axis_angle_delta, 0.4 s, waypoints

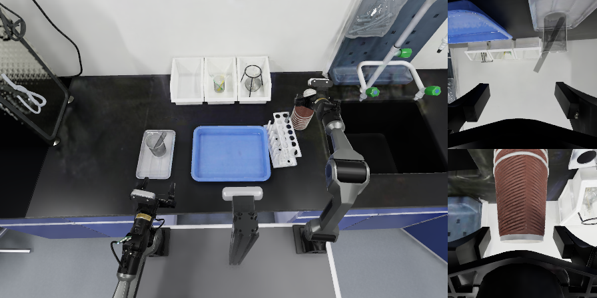R 528 -341 205, 78 -5 -62, 8 100 1, 86. L 178 264 167, 96 -19 -22, 21 98 3, 86. Camera -144 33 1047, 46 -1 -89, -2 -100 0

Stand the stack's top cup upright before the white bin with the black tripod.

right position: 1.9 -0.1 -0.8; rotation: -0.22 -0.98 0.02 1.5
